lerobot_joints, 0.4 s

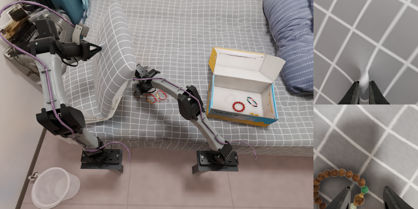R joints 47 149 132 -51 3 7, 409 116 40, 30 24 -92, 63 -78 1, 32. L joints 18 95 113 -70 56 29, 387 285 400, 58 -69 -44, -64 -72 27, 9. Camera -153 29 924, 46 -1 -89, 1 -100 2
{"right_j1.pos": 47.2, "right_j2.pos": 148.7, "right_j3.pos": 132.5, "right_j4.pos": -51.3, "right_j5.pos": 3.4, "right_j6.pos": 7.2, "right_grip.pos": 36, "left_j1.pos": 17.6, "left_j2.pos": 94.8, "left_j3.pos": 112.6, "left_j4.pos": -69.9, "left_j5.pos": 56.1, "left_j6.pos": 29.1, "left_grip.pos": 10}

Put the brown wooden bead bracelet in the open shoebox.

{"right_j1.pos": 47.4, "right_j2.pos": 150.8, "right_j3.pos": 131.3, "right_j4.pos": -49.3, "right_j5.pos": 2.6, "right_j6.pos": 6.7, "right_grip.pos": 22, "left_j1.pos": 17.6, "left_j2.pos": 94.8, "left_j3.pos": 112.6, "left_j4.pos": -69.9, "left_j5.pos": 56.1, "left_j6.pos": 29.1, "left_grip.pos": 0}
